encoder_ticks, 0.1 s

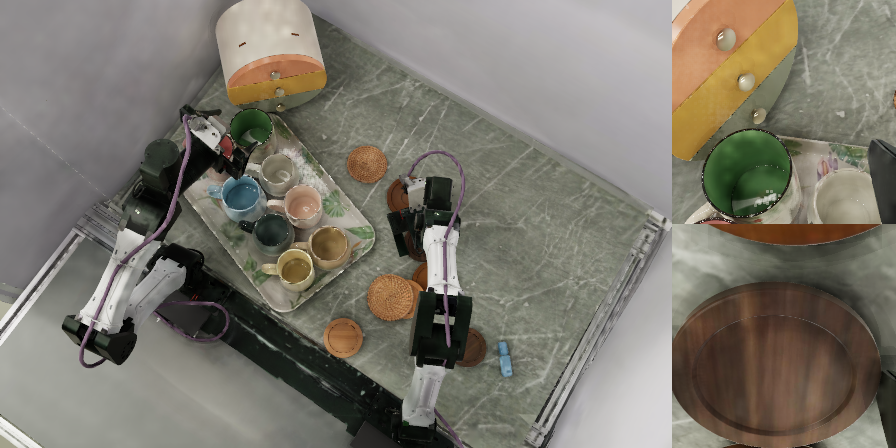R joints 28 126 92 -43 -6 -25, 387 -102 17, 17 20 -96, 79 -61 1, 92. L joints 9 41 52 -21 13 10, 282 316 331, 98 -8 -16, -10 -99 -13, 92. Camera -21 -125 1439, 22 15 -96, 56 -83 0
2364,3477,3097,1557,1979,1766,92,2148,2514,2638,1809,2197,2167,92

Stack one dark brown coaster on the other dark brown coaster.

2363,3480,3093,1561,1983,1781,91,2148,2514,2638,1809,2197,2167,92
